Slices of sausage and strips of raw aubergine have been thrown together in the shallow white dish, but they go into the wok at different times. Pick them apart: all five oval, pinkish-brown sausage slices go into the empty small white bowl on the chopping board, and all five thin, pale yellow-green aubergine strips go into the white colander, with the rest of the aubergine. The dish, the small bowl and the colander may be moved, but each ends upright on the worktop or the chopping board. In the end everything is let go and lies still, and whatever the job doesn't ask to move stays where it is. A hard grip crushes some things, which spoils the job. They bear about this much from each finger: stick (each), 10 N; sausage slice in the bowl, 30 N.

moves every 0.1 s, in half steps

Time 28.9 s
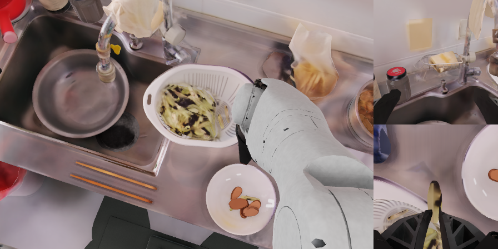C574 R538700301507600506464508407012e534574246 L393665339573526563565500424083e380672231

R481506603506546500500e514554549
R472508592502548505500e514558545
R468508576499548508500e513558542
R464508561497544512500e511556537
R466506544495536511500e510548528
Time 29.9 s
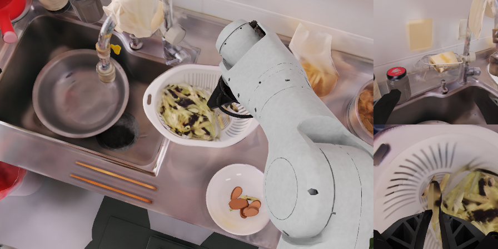C574 R528702323501600500421500438012e538592258 L393665339573526563565500424083e380672231

hold
hold
R500504500501502503500e502502501
R498514504501506503500e503508503
R500530504501514503500e501516509
R500544506503522503500e499524513
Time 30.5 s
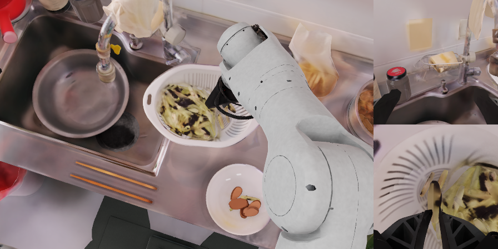C574 R527706324498600501417499445012e538594260 L393665339573526563565500424083e380672231

R502554505504528502500e496530514
R504560502502530501500e496534516
R506564496498532499500e496538516
R510562491496532498500e494538515
R512558488497530497500e495534513
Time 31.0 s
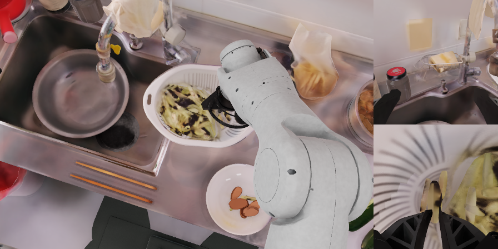C574 R527720324498600502404498471012e537602263 L393665339573526563565500424083e380672231

R512548486496524494500e496528509
R510538487495518496500e497524507
R506524490496512498500e498514506
R506510496e499504502
R504502500
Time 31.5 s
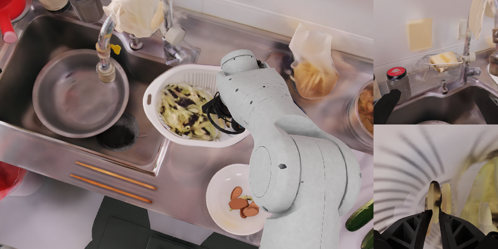C574 R528727321499600499402499482012e536607264 L393665339573526563565500424083e380672231

hold
hold
hold
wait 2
R500500500501500498508
R500500500501500498508
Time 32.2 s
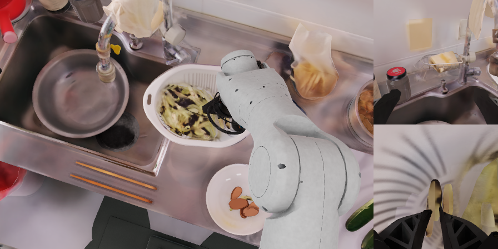C574 R529727321500600499402500482017e536607264 L393665339573526563565500424083e380672231

R499498502502500501505
hold
hold
hold
R500484500
R500470500
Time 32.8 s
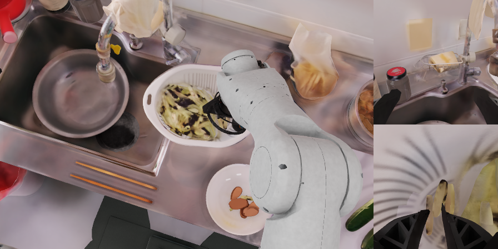C574 R529725321500600500402500482019e536604263 L393665339573526563565500424083e380672231

R502442486500500500531
R502424470500500500531
R504420454500500500519
R506428440
R508436430
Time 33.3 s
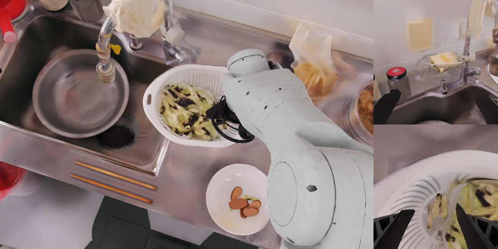C574 R530708311500600500402500482050e537587255 L393665339573526563565500424083e380672231

R509438428
R508442423
R508444423
R504468454e493458460
R501488487e488484486
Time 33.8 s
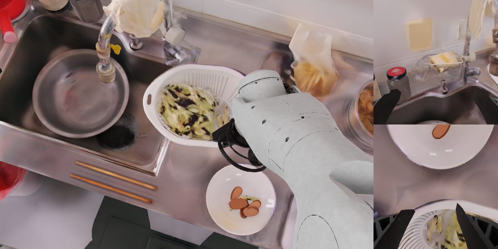C574 R532697296500600500402500482050e539572243 L393665339573526563565500424083e380672231

hold
hold
hold
R510512487e513502499
R535544454499500497500e546510498
R553578410e587524495
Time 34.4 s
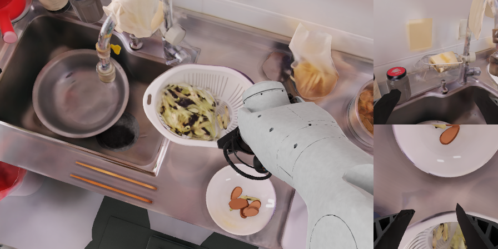C574 R537702291502600501402502482050e544573242 L393665339573526563565500424083e380672231

R544598373e610538490
R520594363e613548484
R497572377496500505500e595548481
R486542418498500506500e561534484
R489516465e525514493
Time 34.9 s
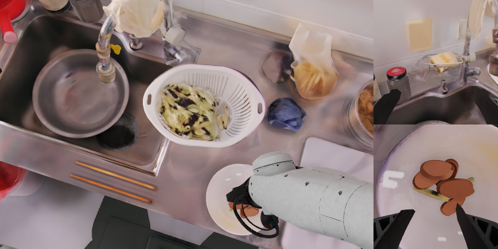C574 R541719265501600500402501482050e565582239 L393665339573526563565500424083e380672231

R495504491
hold
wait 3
R502504490
R503508482
R506510474
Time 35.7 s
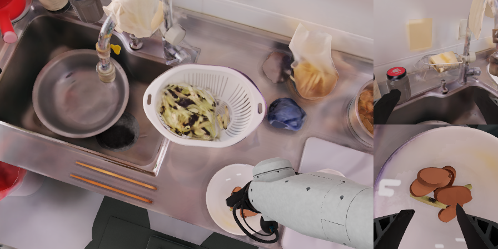C574 R541720263500600500402500482050e566583238 L393665339573526563565500424083e380672231

R506508474
R506508474
R506510476
R506512476
R506514476
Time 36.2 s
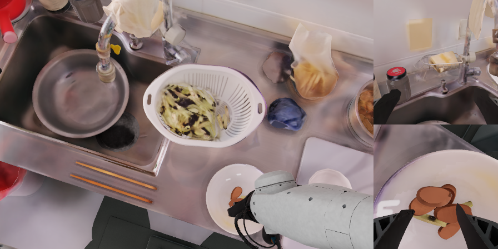C574 R542722257500600500402500482050e568584238 L393665339573526563565500424083e380672231

R504522484
R503528493
R503530499
R503522499
R503512499
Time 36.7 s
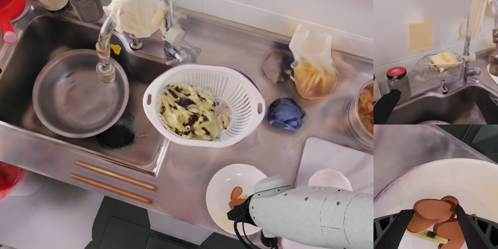C574 R542728256500600500402500482050e569588241 L393665339573526563565500424083e380672231

R502508501
R502504501500500500484
R502502501500500500484
R503502499500500500491
hold
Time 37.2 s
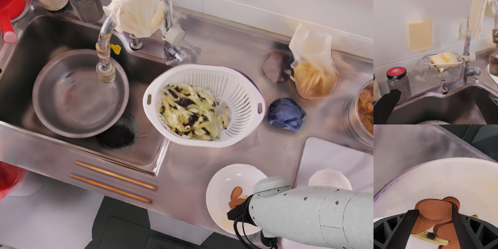C574 R542729256500600500402500482039e569589241 L393665339573526563565500424083e380672231

hold
hold
R502488501500500500506
R502476501
R511448505
R524428506
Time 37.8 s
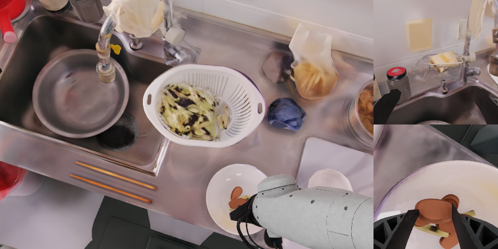C574 R544722256500600499402499482039e569584236 L393665339573526563565500424083e380672231

R540424514
R550428516
R534458512
R515484511
hold
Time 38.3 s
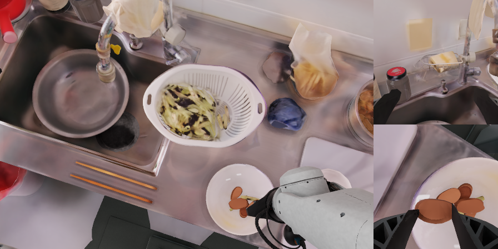C574 R551711258500600500402500482039e570575225 L393665339573526563565500424083e380672231

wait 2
R511500509501508498500e503502499
R541500526501526498500e516510494
R582500543502548496500e530518486
R615500551504566495500e540526478
R632500542503574497500e543532475
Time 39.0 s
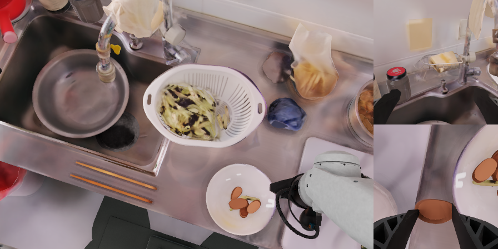C574 R568711266502600501402501520039e575579222 L393665339573526563565500424083e380672231

R637500525500576500500e544534473
R625502511499568502500e539532475
R601504501498554504500e531528478
R564502497499534502500e519518486
R528502496500514500500e507506494
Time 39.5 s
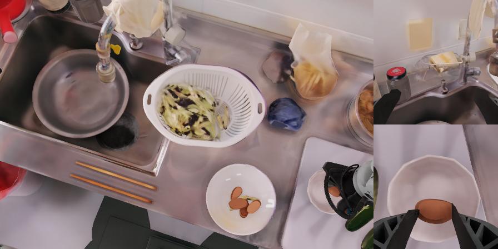C574 R592711268500600500422500562039e583586216 L393665339573526563565500424083e380672231

R505500498
hold
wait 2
R500510500500514500500
R500522500500528500500
R502530496498532499500
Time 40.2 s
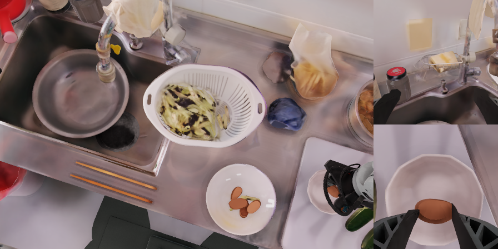C574 R592714268499600501431499573039e583587218 L393665339573526563565500424083e380672231

R500528496498532499500
R499528497498532499500
R499528497498532499500
R501528498498532499500
R499528497500532500500
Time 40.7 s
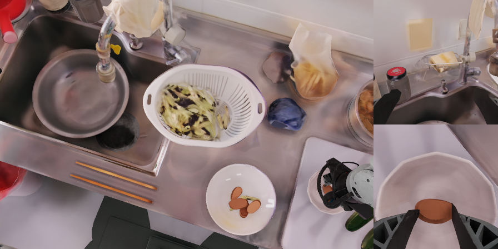C574 R592721268500600500457500590039e584590221 L393665339573526563565500424083e380672231

R499528497500522500500
R497528497498512499500
R498518499500504500514
R498506499500500500508
hold
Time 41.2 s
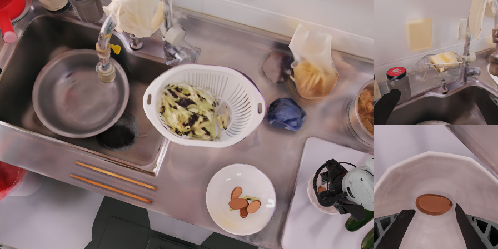C574 R592725268500600500464500593048e585593222 L393665339573526563565500424083e380672231

hold
hold
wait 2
R500486500
R500470500
R487450501500512500491
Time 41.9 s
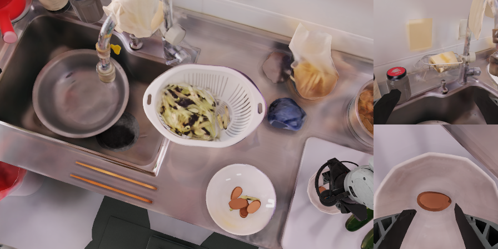C574 R592721267500600500466500594045e585591221 L393665339573526563565500424083e380672231

R475440498500524500491
R459440500500528500495
R451446499500528500500
R468468499500514500500
R490488502
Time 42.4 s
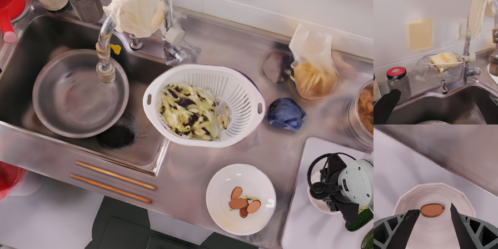C574 R583709267500600500485500599038e581583216 L393665339573526563565500424083e380672231

hold
hold
R477504508502500501500e494498508
R422514521506502502500e482494533
R355528524507500505500e464492565
R316540499e449496585
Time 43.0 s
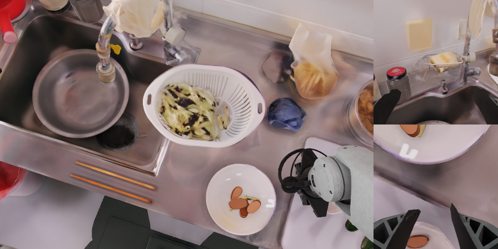C574 R564713272499600504488496599038e577582223 L393665339573526563565500424083e380672231

R318546463496496500500e446504588
R351540437490494498500e450512577
R406526445492492499500e467510549
R461512473496494500500e485506520
R490504494
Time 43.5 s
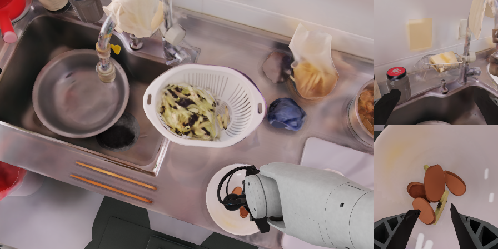C574 R539719262500600500485500599038e568583237 L393665339573526563565500424083e380672231

R498500499
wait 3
R490506498
R482512497
R476518494
R476520494
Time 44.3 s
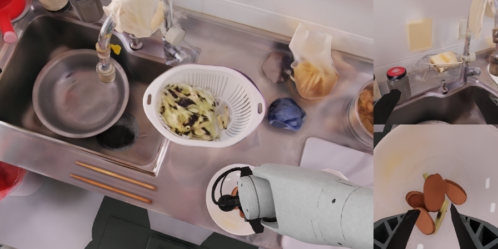C574 R536722262500600500485500599038e567586240 L393665339573526563565500424083e380672231

R481524494
R484526496
R492528499
R496530500
R500530500
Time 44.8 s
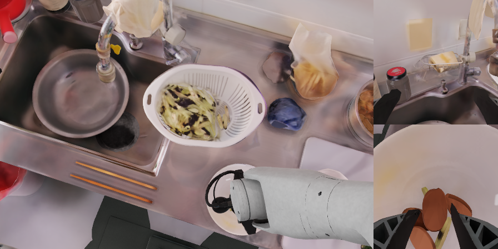C574 R533728261500600499484500599038e567591245 L393665339573526563565500424083e380672231

R500522500
R502512501
R502508501
R502506501503500499482
R502504501501500498482
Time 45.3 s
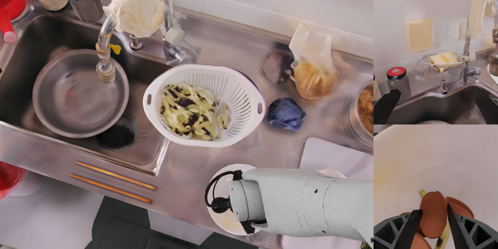C574 R533731262500600500484500599028e567594246 L393665339573526563565500424083e380672231

R501502498500500500490
R499502497500500500495
R499502497500500500495
R499500497500500500495
R499488497500500500505
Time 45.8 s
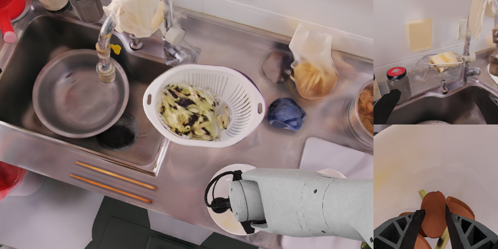C574 R533731261500600500484500599026e567592245 L393665339573526563565500424083e380672231

R499476497
R517444505
R531418509
R555412514
R566420514
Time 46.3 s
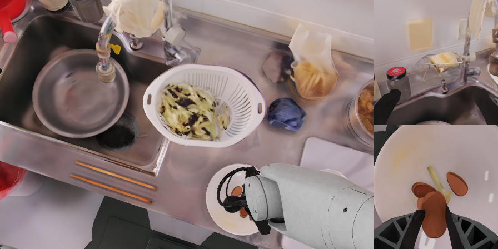C574 R541715261500600499484501599026e568581234 L393665339573526563565500424083e380672231

R543454511
R516484509
hold
hold
R513496516501500503500e509504493
R553494548506498507500e531512478
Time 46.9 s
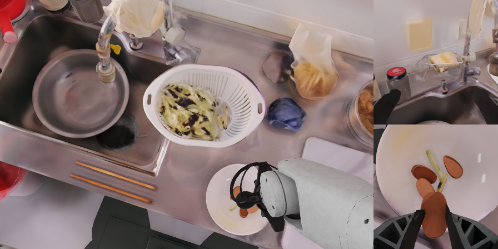C574 R546711265498600501483499598026e571578227 L393665339573526563565500424083e380672231

R614492574510494508500e552526459
R677494559507494503500e566536445
R711502519502494494500e564542440
R702506478493496491500e552540448
R639506467492498492500e532528466
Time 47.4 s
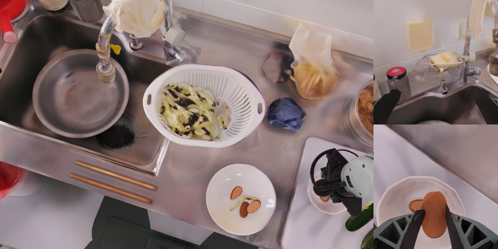C574 R588711270499600501475499597026e584586216 L393665339573526563565500424083e380672231

R561502484e512512486
R512500496
hold
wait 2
R498510504500488500500
R495520507500478500500
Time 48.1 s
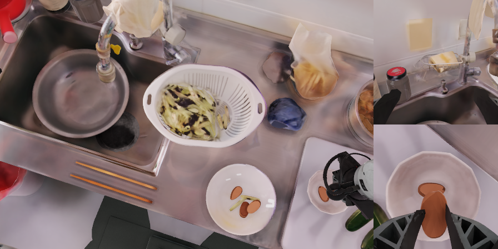C574 R593712269500600500469500595026e585588215 L393665339573526563565500424083e380672231

R491528505500474500500
R493528506500472500500
R494528504500472500500
R494528504500472500500
R495528502499474502500
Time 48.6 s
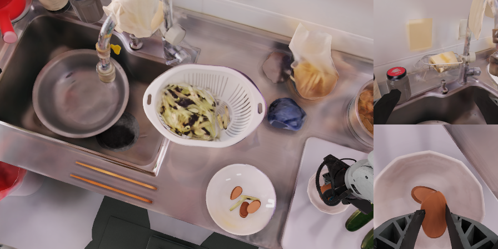C574 R591719270500600500447500584026e586592220 L393665339573526563565500424083e380672231

R497528503499474502500
R499530502500482500500
R497530501500490500500
R498518499500496500514
R499506502500498500509
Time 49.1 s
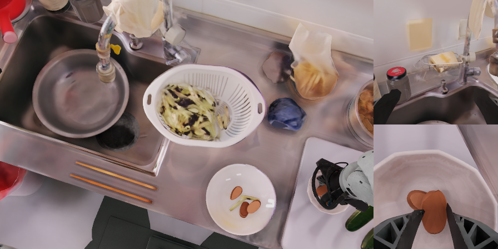C574 R591725270500600500437500578033e586595223 L393665339573526563565500424083e380672231

R499500502500500500505
hold
hold
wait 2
R499486502
R499472502
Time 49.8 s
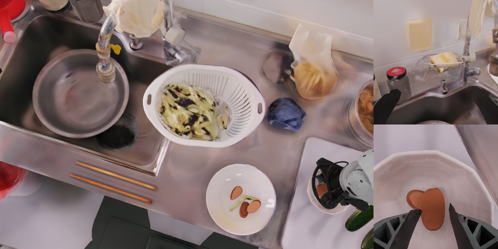C574 R591723270499600500437500578035e586594222 L393665339573526563565500424083e380672231

R489450500501500498493
R476438496501500498493
R460436498
R451444497
R469468496
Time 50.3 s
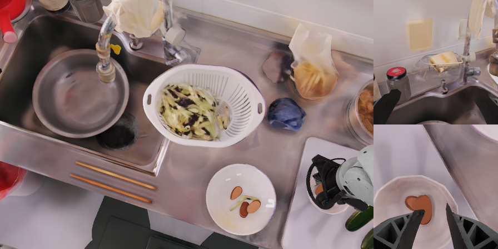C574 R583710270500600500437500578029e582585217 L393665339573526563565500424083e380672231

R492488499
hold
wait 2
R482504501e494496508
R432514506503500503500e475488533
R374528501504498506500e452478562
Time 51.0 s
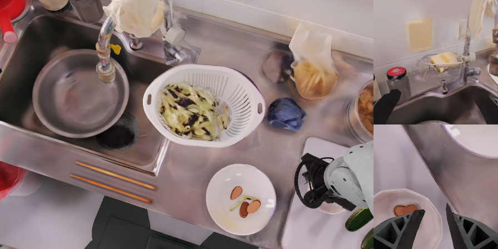C574 R573711271499600502438498579029e579583221 L393665339573526563565500424083e380672231

R347538477e434478579
R355544448496496500500e427484582
R387540433493496497500e432492569
R432526445494496498500e455498546
R470512472e481500520
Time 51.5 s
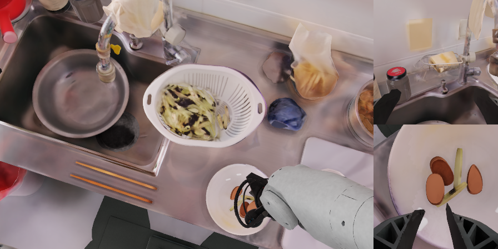C574 R547719261500600500437500578029e564579236 L393665339573526563565500424083e380672231

R492504494
hold
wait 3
R496508498503498503506
R493516495507496505506
R494522489507496505500
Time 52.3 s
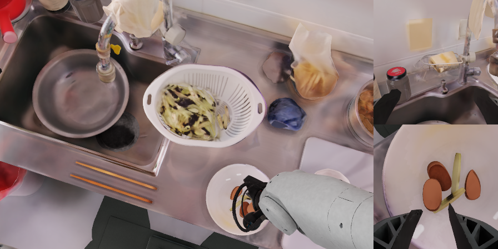C574 R545721261498600504435496576034e565581237 L393665339573526563565500424083e380672231

R494524489506496507500
R497526492
R499530493
R498530499
R498520499
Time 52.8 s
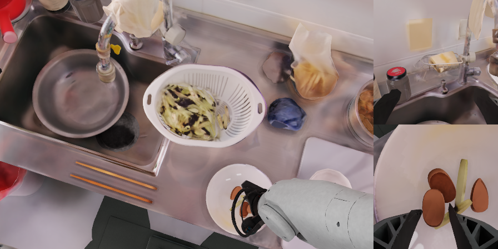C574 R544728259495600506435493575034e567586240 L393665339573526563565500424083e380672231

R500512500
R499508502
R499504502500498500483
R503502499498498499483
R503500499498500499489
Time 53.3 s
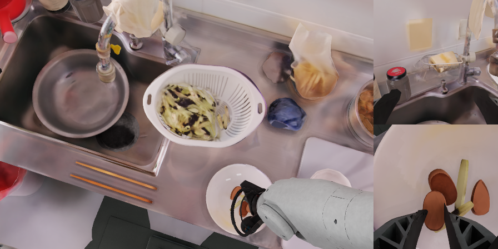C574 R544729260495600505434493575023e567587241 L393665339573526563565500424083e380672231

R501500498500500500494
R501500498500500500494
R501500498500500500494
R501488498500500500504
R500476500
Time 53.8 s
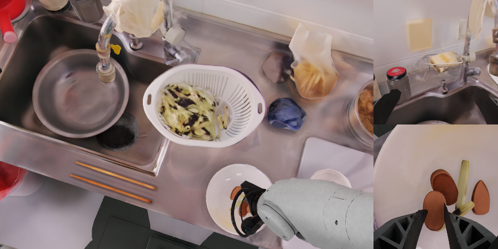C574 R544728259495600505434493575023e567585240 L393665339573526563565500424083e380672231

R512448503497500497500
R522428505494500493500
R536422513494500493500
R544428514494500493500
R533458514
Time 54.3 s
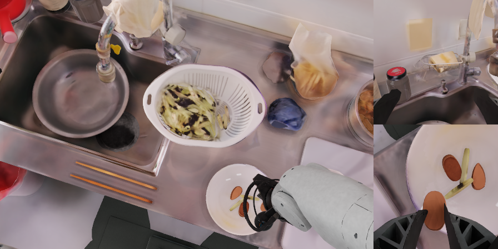C574 R551712260499600499434500575023e564574230 L393665339573526563565500424083e380672231

R513484510
hold
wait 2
R517498511503508499500e511504494
R560496538505524498500e536516481
R614494559505546498500e566534467
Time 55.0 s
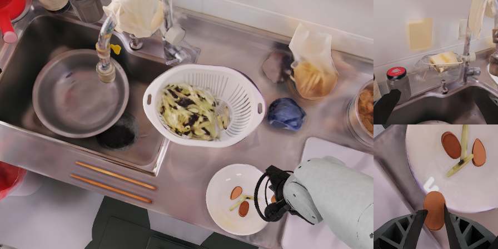C574 R560710265501600501443500582023e568575227 L393665339573526563565500424083e380672231

R656496552503560499500e582548454
R669502527499564502500e580556449
R650508500498556504500e566552452
R602508489499538502500e543536466
R542506492500516500500e517516485
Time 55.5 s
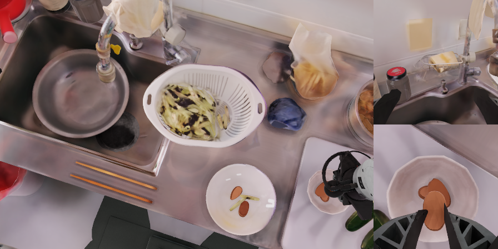C574 R592711269500600500483500599023e583586217 L393665339573526563565500424083e380672231

R509502499
hold
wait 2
R494510498500510500500
R491520496500520500500
R485524494499522502500
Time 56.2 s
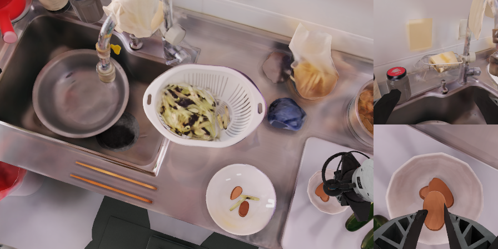C574 R592713268500600500493500600023e584587217 L393665339573526563565500424083e380672231

R487524495499522502500
R491526496500524500500
R491528496500524500500
R493528497499522502500
R494526500501522503500
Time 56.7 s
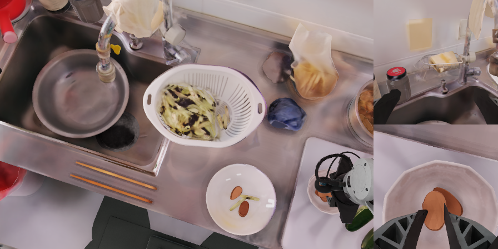C574 R590720267500600500514500599023e586591219 L393665339573526563565500424083e380672231

R497526501502516501500
R497526501500508500500
R497516501500504500514
R499506502500502500508
hold
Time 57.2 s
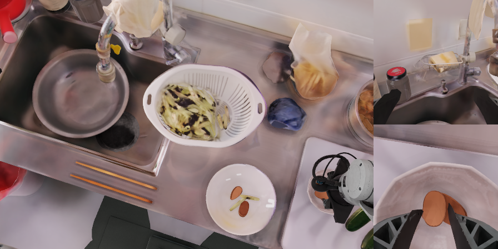C574 R590724267500600500520500598032e587594220 L393665339573526563565500424083e380672231

hold
hold
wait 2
R500484500
R500470500
R487452499500500500488
